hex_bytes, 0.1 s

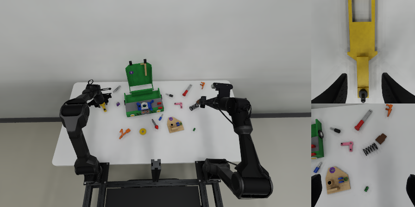R 277 683 406, -10 82 56, 99 12 0, 98. L -350 945 537, -7 99 12, 89 1 46, 37. Camera 991, 1 87 50, 100 -1 0

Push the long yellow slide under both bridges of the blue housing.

8008008008008008000007FC80882D800800800A17
